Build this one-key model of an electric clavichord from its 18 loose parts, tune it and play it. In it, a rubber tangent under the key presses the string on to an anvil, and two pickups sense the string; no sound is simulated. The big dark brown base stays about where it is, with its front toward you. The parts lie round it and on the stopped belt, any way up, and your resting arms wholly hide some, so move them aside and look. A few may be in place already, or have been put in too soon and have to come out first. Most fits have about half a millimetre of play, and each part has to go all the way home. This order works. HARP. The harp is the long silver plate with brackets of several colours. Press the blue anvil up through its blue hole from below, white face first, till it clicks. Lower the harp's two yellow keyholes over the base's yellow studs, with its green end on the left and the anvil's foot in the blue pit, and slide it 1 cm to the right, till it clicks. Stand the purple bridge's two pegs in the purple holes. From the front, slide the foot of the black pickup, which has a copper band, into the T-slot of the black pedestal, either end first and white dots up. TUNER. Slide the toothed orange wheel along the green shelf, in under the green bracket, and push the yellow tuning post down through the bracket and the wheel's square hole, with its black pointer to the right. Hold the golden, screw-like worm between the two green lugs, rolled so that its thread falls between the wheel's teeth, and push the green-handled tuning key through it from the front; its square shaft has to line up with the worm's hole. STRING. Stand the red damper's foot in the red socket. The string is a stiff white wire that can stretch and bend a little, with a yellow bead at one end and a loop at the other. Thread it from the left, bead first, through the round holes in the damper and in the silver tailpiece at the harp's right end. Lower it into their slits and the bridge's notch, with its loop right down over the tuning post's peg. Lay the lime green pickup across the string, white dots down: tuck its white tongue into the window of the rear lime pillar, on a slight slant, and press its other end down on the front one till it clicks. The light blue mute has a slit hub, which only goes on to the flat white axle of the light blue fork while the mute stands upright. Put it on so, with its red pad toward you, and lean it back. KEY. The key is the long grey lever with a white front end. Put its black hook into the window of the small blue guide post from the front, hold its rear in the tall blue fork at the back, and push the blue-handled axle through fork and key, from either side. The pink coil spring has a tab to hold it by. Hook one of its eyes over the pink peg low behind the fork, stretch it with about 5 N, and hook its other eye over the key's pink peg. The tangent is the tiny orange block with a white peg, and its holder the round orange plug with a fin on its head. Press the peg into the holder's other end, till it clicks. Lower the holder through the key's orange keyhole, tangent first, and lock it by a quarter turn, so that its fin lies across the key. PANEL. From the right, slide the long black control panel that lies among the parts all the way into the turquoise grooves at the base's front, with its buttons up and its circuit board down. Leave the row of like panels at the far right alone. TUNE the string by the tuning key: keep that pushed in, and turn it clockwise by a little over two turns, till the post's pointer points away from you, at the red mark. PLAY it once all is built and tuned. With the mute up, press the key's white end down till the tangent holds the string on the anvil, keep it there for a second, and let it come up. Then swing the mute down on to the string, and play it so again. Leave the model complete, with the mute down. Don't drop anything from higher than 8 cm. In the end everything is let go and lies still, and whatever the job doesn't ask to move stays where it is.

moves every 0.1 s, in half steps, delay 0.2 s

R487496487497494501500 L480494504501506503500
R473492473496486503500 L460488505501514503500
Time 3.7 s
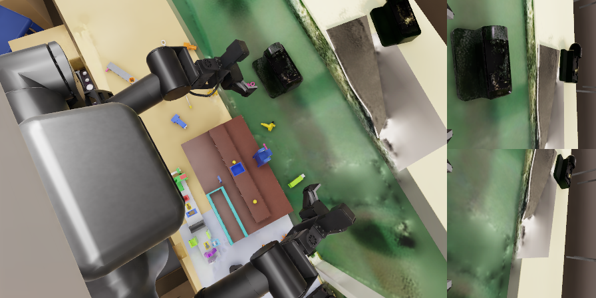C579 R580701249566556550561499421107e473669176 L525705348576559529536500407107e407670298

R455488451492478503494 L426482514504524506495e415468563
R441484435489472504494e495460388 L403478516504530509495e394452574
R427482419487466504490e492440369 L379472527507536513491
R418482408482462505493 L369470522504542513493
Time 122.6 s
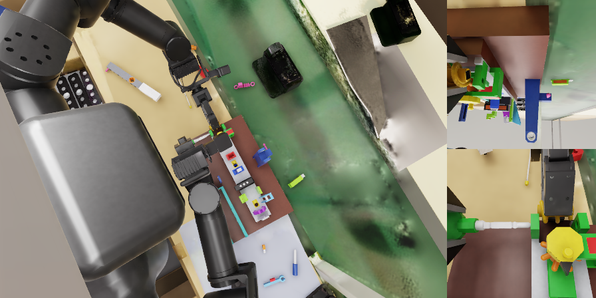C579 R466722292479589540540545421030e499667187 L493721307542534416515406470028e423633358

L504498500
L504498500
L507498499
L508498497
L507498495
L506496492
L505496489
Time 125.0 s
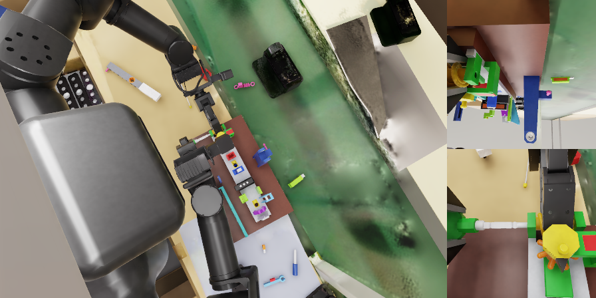C579 R467722293478587543540549422030e500666185 L495721303543534416515406470028e424634357

hold
R504500502
R507500504
R509500504
R510502503
R507502504
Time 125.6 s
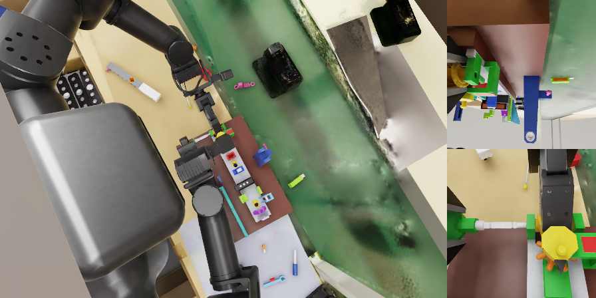C579 R468722293477587544539549423030e500666185 L495721303543534416515406470028e424634357

R507502504
R509500504
R509500504
R511500505
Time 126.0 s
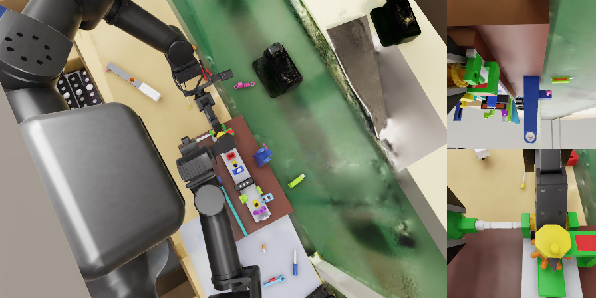C579 R469722293477587544539549422030e501666185 L495721303543534416515406470028e424634357

R511502505
R513502506
R513502506
R513502506
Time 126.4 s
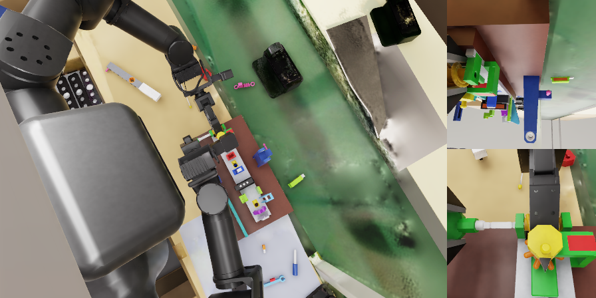C579 R470722294477587544540549423030e502666186 L495721303543534416515406470028e424634357

R513500506
R513500506
R513502506
R511502505
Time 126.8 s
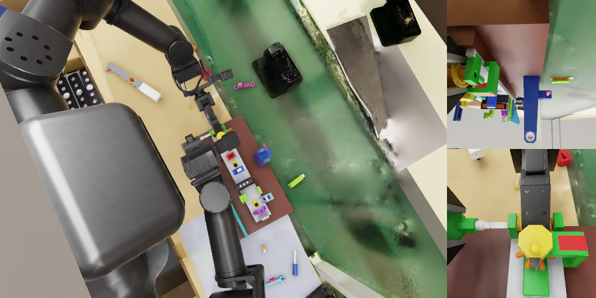C579 R472722295477587544539549423030e503665187 L495721303543534416515406470028e424634357

R511502505
R509502504
R507502504
R505502503
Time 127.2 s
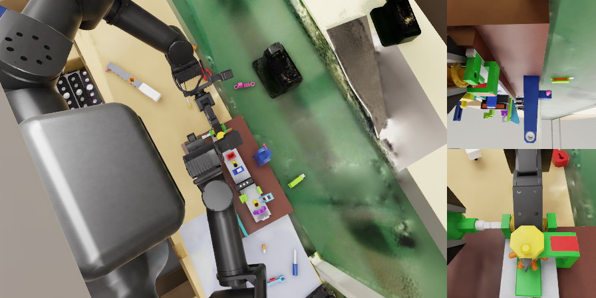C579 R473722296477587544540549423030e503665188 L495721303543534416515406470028e424634357

R504500502e510496503
Re510496503
hold
hold
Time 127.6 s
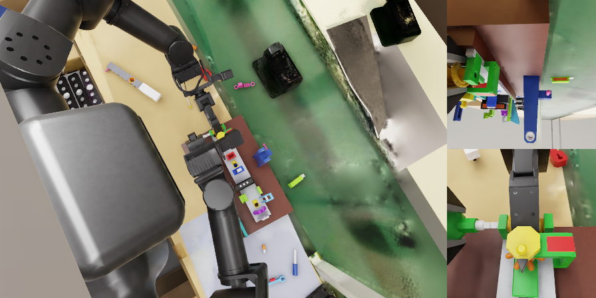C579 R474722296477587544539549422030e504665188 L495721303543534416515406470028e424634357

hold
R507500504 L500500500500500500514
R513500506 L500500500500500500505
R511502505 L497498505
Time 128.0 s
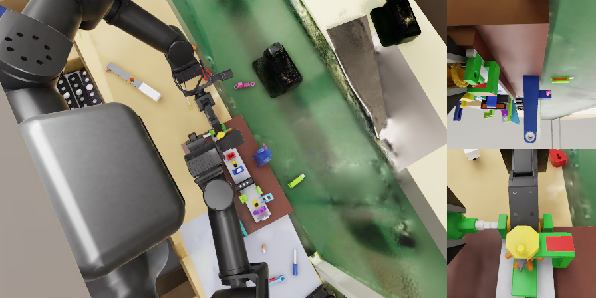C579 R474722296477587544539549422030e505665188 L495721303543534416515406470029e424634357

R507500504 L495496511
R504500502 L493494514
R504500504 L493494514
R504500504 L493494514
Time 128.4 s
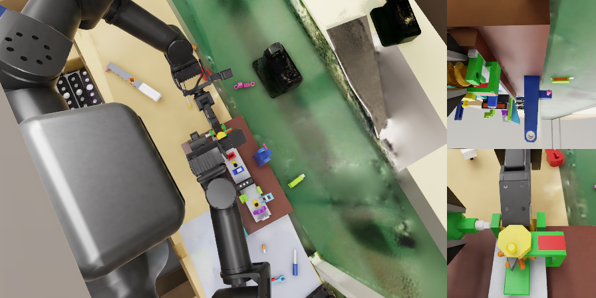C579 R476722297477587544539549422030e506664189 L495720304543534416515406470032e423633357

R504498504 L493494514
R505498503 L496494513
R505500503 L496494513
R504500502 L493494514
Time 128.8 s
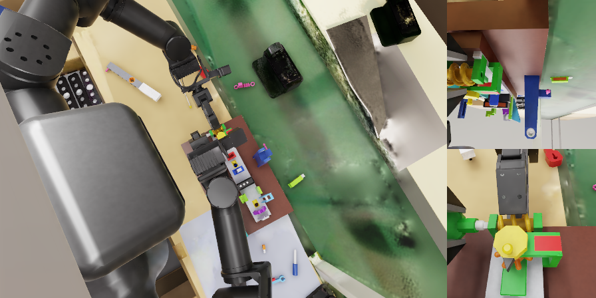C579 R477722297477587544539549422030e506664189 L493719306543534416515406470032e422632358

L492494516
R501500503 L493494514
R503500504 L493494514
R503498504e512494504 L493494514
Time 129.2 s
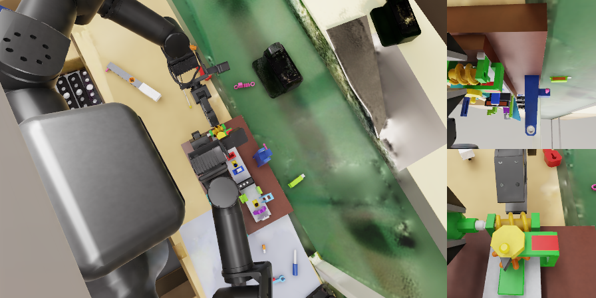C579 R477722297477587544539549422030e506664189 L492718309543534416515406470032e421631359

Re513494502 L494496513
R504500500 L496498507
R506500501 L497500505
R504500500 L498500504
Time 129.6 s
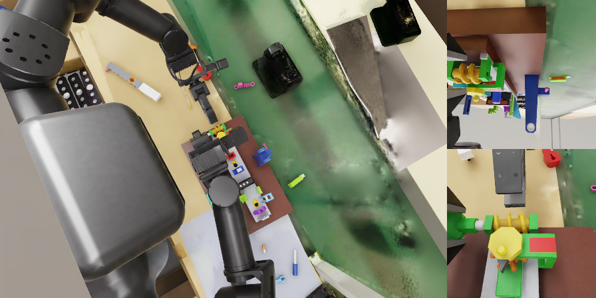C579 R477722298477587544539549422030e507663190 L491717311543533416515406470032e421630359

hold
R503502499
hold
R502502501
R501502503
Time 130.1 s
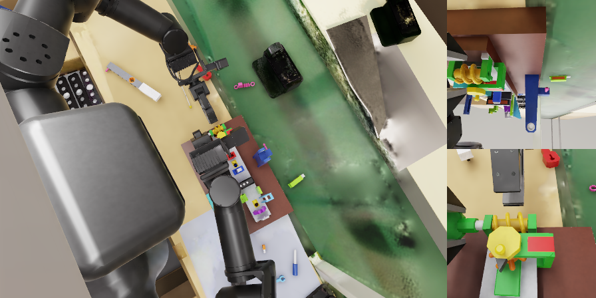C579 R478722298477587544539549423030e508663190 L491717311543533416515406470032e421630359

R503502504
R503500504
R502500501
R502500501
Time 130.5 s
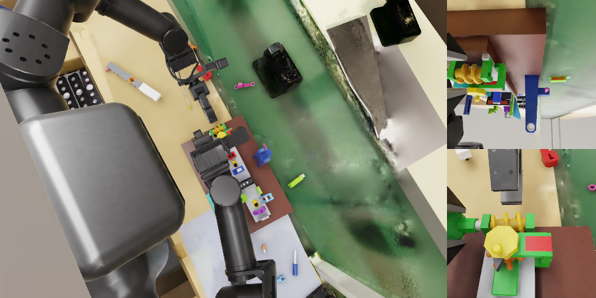C579 R479722298477587544539549422030e508663191 L491717311543534416515406470032e421630359

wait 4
R504500502
R503498504
R505500503
R508500502
R510500503
R512500504
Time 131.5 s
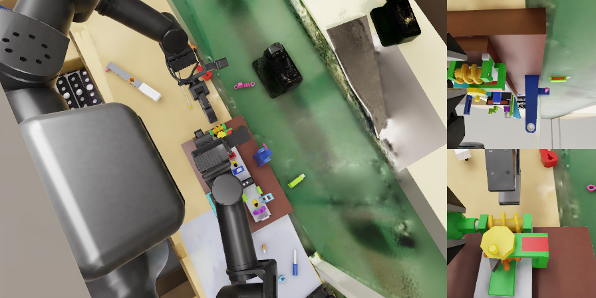C579 R479722299477587544540549423030e509663191 L491717311543534416515406470032e420630359

R513498504
R515496505
R514498507
R514498507
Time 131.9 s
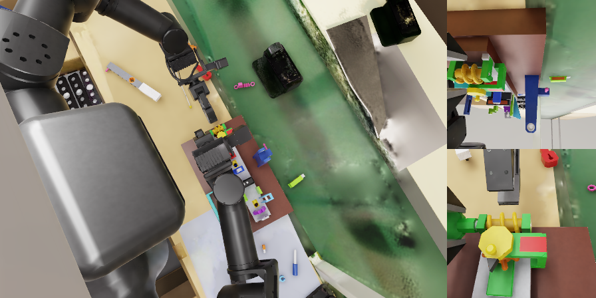C579 R479722299476587543540549423030e509663191 L491717311543534416515406470032e420630359

R513500506
R513500504
R513498504
R513498504
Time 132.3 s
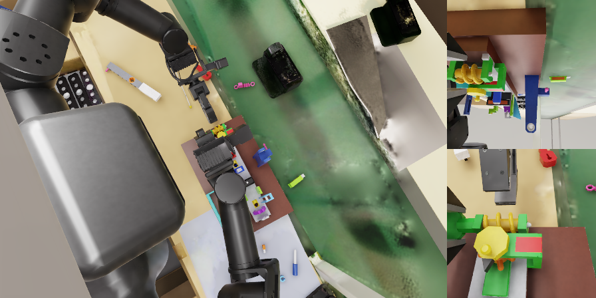C579 R480722299476587543540549423030e509662192 L491717311543534416515406470032e420630359

R513498504
R513498504
R513498504
R513498504
R513498504
R513498504
R507498504
R502500501500500500490
R504500502500500500514
R504500502500500500508
R504498502500502500505
hold
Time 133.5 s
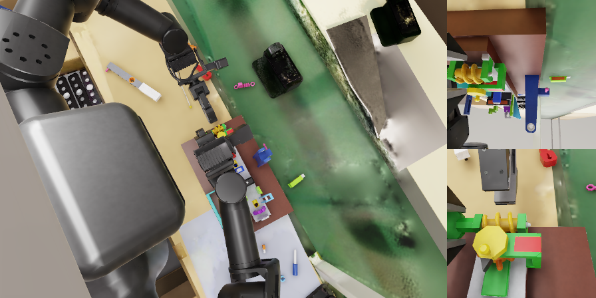C579 R481722299476587543540549423034e510662192 L491717311543534416515406470032e420630359

hold
hold
R501486494
R504474488
R508474488
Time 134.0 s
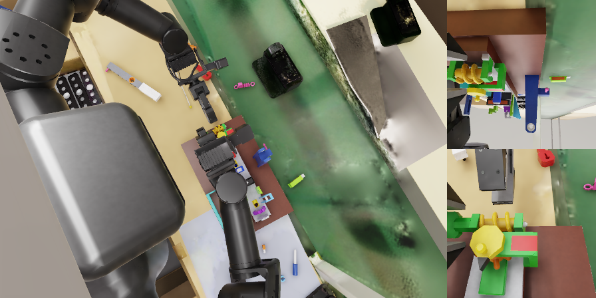C579 R481722299476587543539549422037e510662192 L491717311543534416515406470032e420630359

R506486492
R505488494
R504486491
R505486494
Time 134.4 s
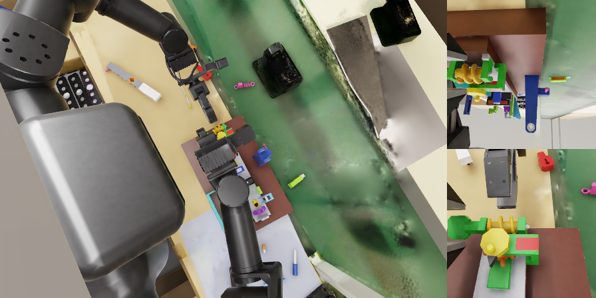C579 R482717298476587543539549423037e511662190 L491717311543534416515406470032e420630359

R505488494
R504486493
R504486493
R503490495
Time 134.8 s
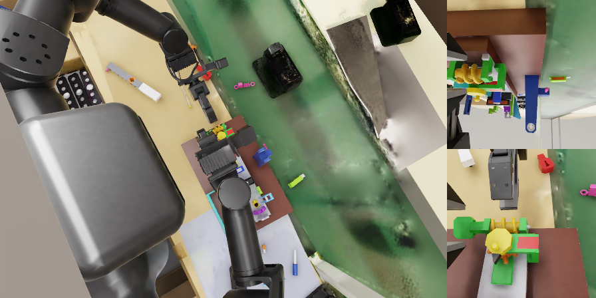C579 R482715297476587543539549423037e511661188 L491717311543534416515406470032e420630359

R504498497
hold
hold
hold
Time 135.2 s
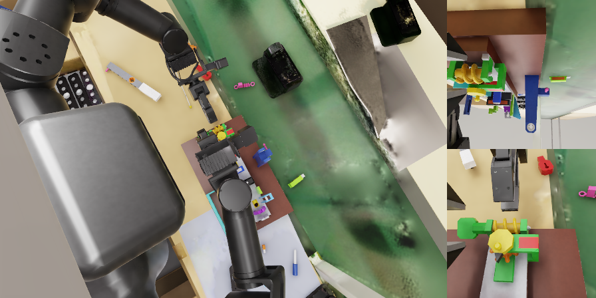C579 R483713296476587543539549423037e512661187 L491717311543534416515406470032e421630359

R509492482498494495500 L497502510509506500500
R517482466498490490500 L496506521516514499500
R530466444497482483500 L500508536525524499500
R537456425497474479500 L500510545533532501500
R551452407497468474500 L504510555541538498500
R558456393495466473500 L505512563546542498500
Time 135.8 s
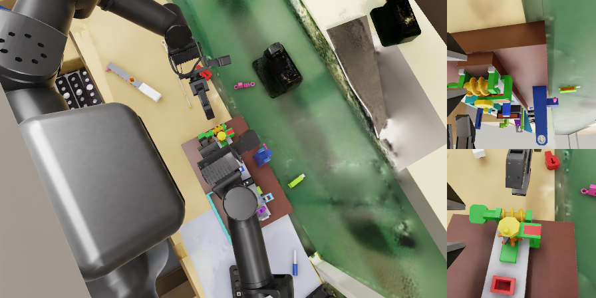C579 R486709287479590539551544426037e517657181 L489720317531546417511411455032e423627360

R562472384497466474500 L505510563547544499506
R563486382501464476500 L506508559547544499506
R565496378502464479500 L505510558546546498513
R565498378504466479500e501420400 L502512559545546500511
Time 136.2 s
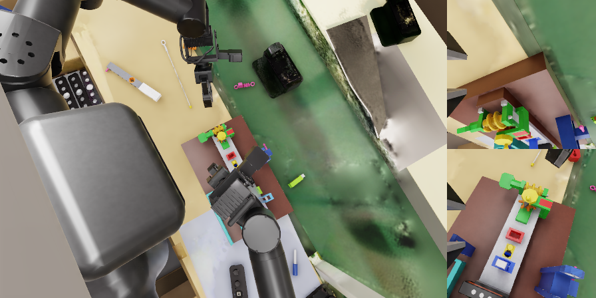C579 R496702265485593533574532442037e526645166 L487724330507573432493432427035e430622362

R562498379505466480500e486416399 L500512558547544501519
R557500381506466483500 L500512558547546501515
R553500390508470484500 L500512558545546500517
R545498395509474487500 L498514557545546500510
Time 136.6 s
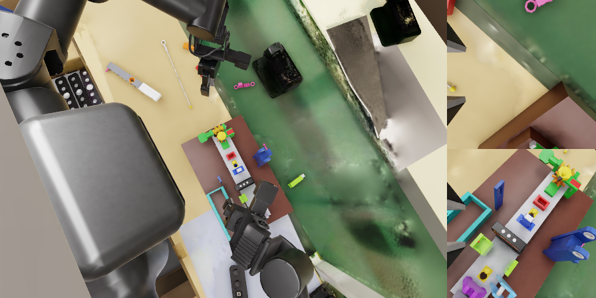C579 R509702241489593534591523465037e526627146 L486727345488592462467460414054e436618362

R538500401511474487500 L497512552542542501506
R538506401511474487500 L496512543538538501500
R533516398513476488500 L498510535530530502500
R532524395515476487500 L497508528523526503500
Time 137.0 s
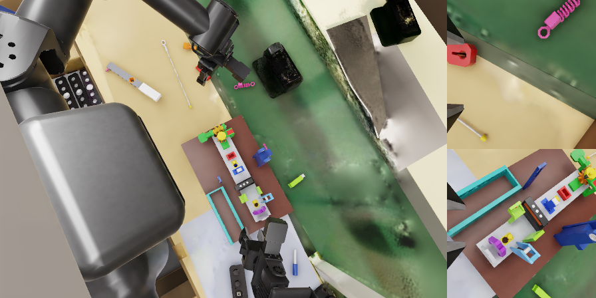C579 R519701222492590542598515487037e519605131 L485730358481598498441487420067e441616362

R528532400514480489500 L500506518515518501500
R525534410513482491500 L500504509509510500500
R520530429513486493500 L501502503504506500500
R519526440507490495500 L502502496
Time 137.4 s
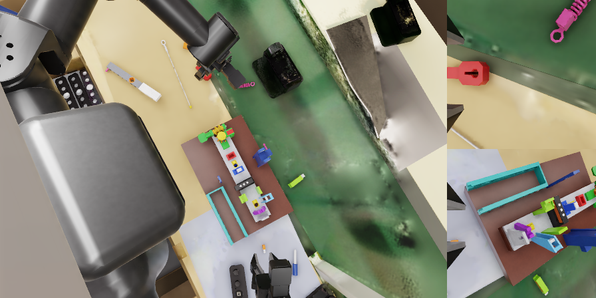C579 R527704205493585553600505506037e512590125 L484731364481597516430499429067e444616361

R511516461504492496500 L503500495
R506512474504496497500 L502500496
R501506489 L502500496
R499506493 L502500496
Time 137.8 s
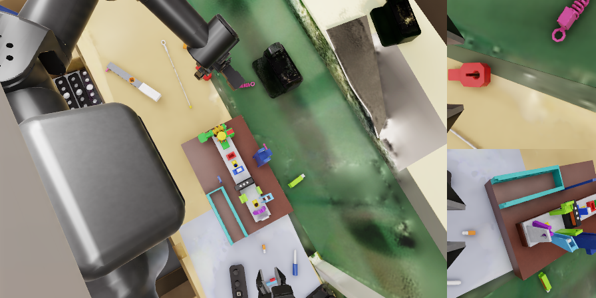C579 R530708196492581558599500514037e512590125 L484732364481597518429499430067e445616361

hold
hold
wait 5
L500518500500498500486
L500530500500498500486
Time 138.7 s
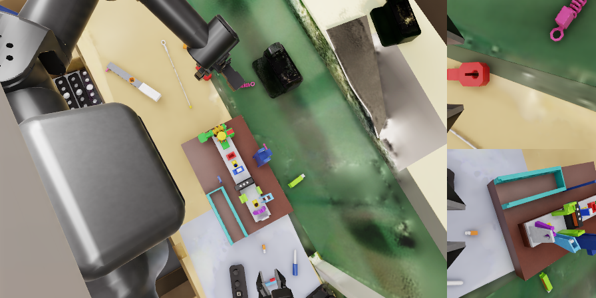C579 R530709194492581558599500514037e512590125 L485732364482597518428499430067e445616360

L496534498500498500490
L496522498
L496518500499500502493
L499518502500500500494
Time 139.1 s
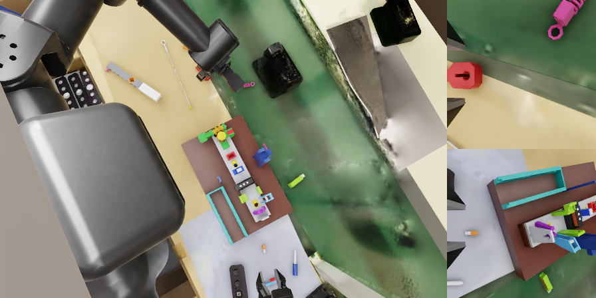C579 R530709194492581558599500514037e512590125 L485736364482597518429500430054e446619359

L496518503
L496516500
L497516501
L499512502
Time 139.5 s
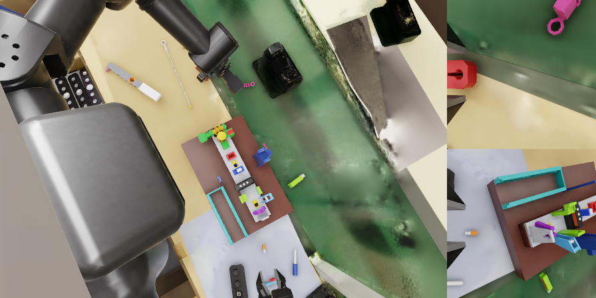C579 R530709194492581558599500514037e512590125 L484740364482597518429500430048e446621358

L499510502
L500508500
L500504500499500502473
L500502500500500500473
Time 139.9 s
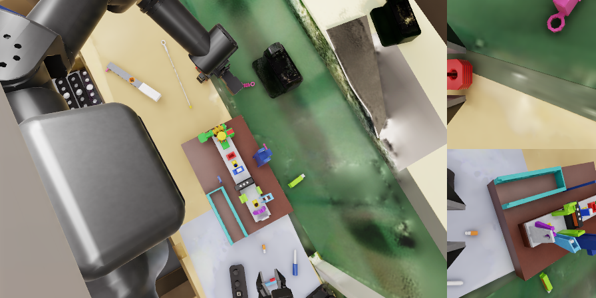C579 R530709194492581558599500514037e512590125 L484742364482597518429500430048e447622358

L499500502500500500482
L497500501500500500489
L497502501500498500489
L499500502500498500489
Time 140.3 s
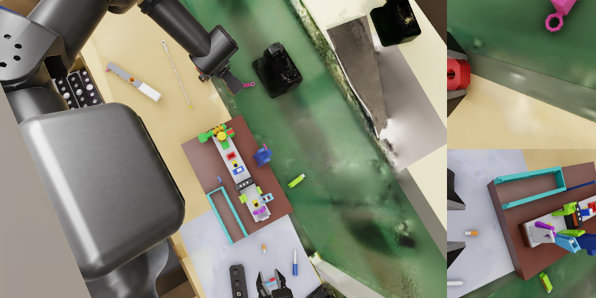C579 R530709194492581558599500514037e512590125 L484742364482597518429500430034e447623357

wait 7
L500482500
L500462500
L497436483490504493490
L491420469480504486490
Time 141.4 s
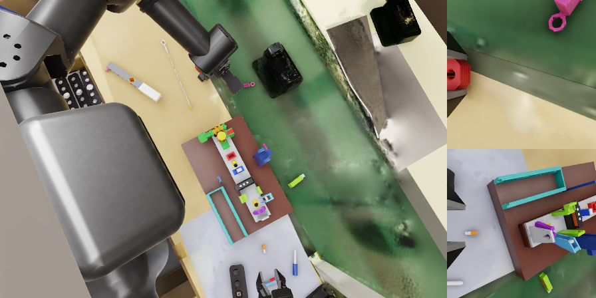C579 R530709194492581558599500514037e512590125 L484740364481597518429500429034e445621359

L481406453470504479490
L478398440465506471490
L474396436463508471490
L471396437463506471490
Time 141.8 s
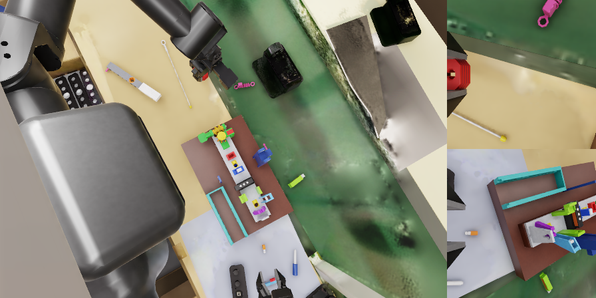C579 R530709194492581558599500514037e512590125 L481724355493600502426496432034e430610365

L477408426461506470490
L479418416460506469490
L489452396461506471490
L499480386461504471490
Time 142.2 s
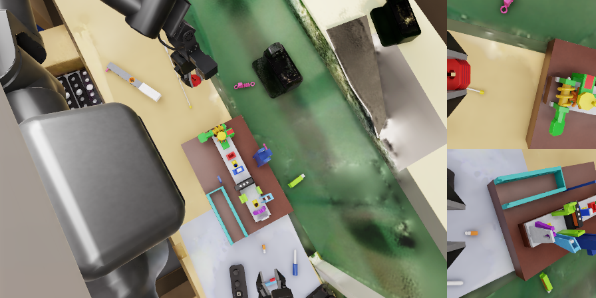C579 R530709194492581558599500514037e512590125 L477705340513596473421494439034e403603365

L507496374460508473490
L512502377461508476490
L525504378461508476490
L533506380461510476490
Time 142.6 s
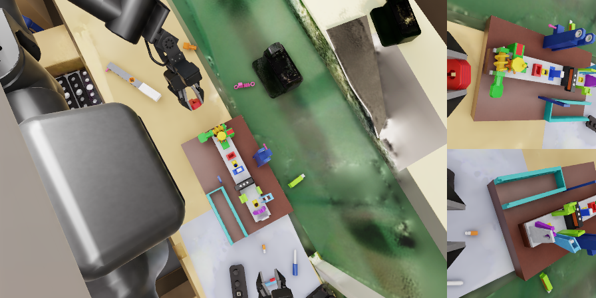C579 R530709194492581558599500514037e512590125 L479699316531579447417495444034e395604362

L548514390461510476490
L563522400461510476490
L567532424466510479490
L569538443470510480490
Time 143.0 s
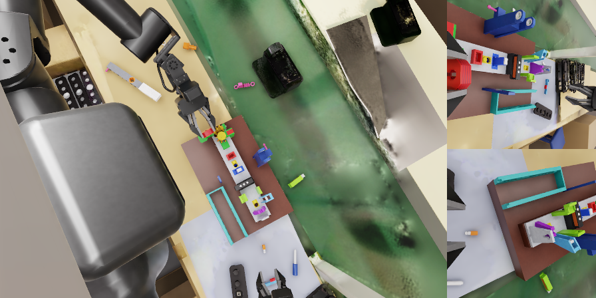C579 R530709194492581558599500514037e512590125 L489699294542553426414498449034e411611364

L558534460476506486490
L544530466481506488490
L527518478488504492490
L517514484493502496490
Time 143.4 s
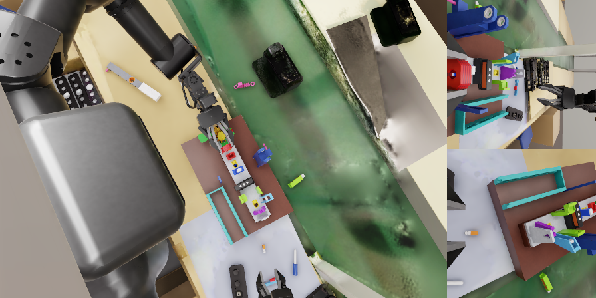C579 R530709194492581558599500514037e512590125 L503704285544531416411500454034e430627360

L507504490
L503502495
hold
hold
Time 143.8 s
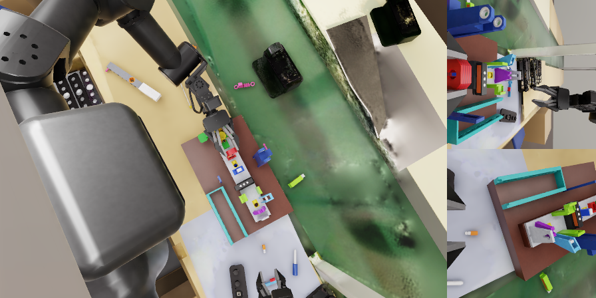C579 R530709194492581558599500514037e512590125 L506706282544526414411500455034e435633356

L500498496
L500498496
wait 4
L501500498
L501502498502500501490
hold
L502502501504500502490
L501504503
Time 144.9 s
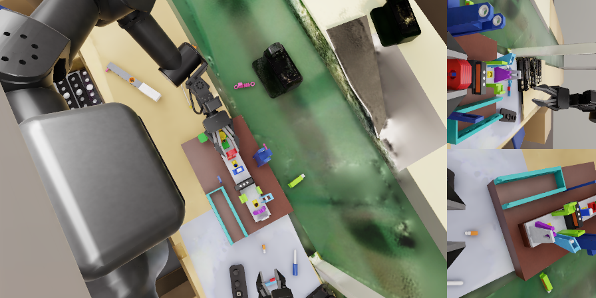C579 R530709194492581558599500514037e512590125 L506706282543526414411500455034e435633356

hold
hold
hold
hold
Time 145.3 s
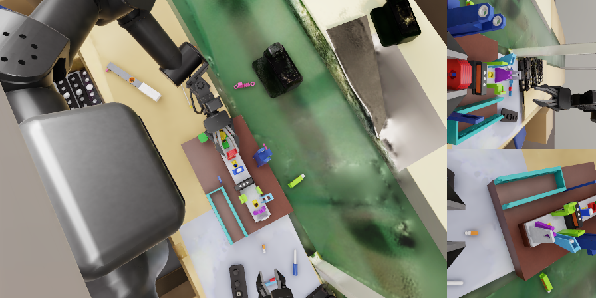C579 R530709194492581558599500514037e512590125 L506706282543527414411500455034e435632356

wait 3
L500504500
L499508502
L500508500
L499506497
L499504497
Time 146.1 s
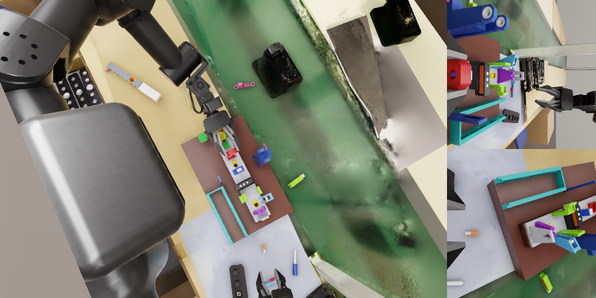C579 R530709194492581558599500514037e512590125 L506708282543528414411500455034e435632356

L501506498
L501508498
L500508500
L500510500
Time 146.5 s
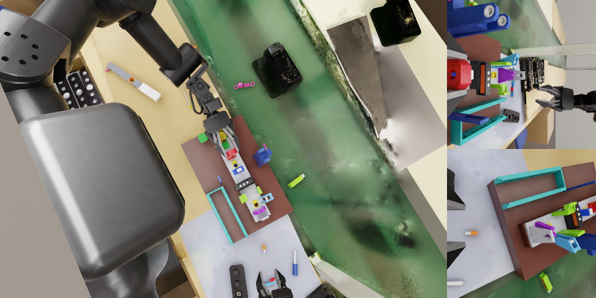C579 R530709194492581558599500514037e512590125 L506708282543528414411500455034e435633356

L500514500
L500514500
L500510500
L500506500
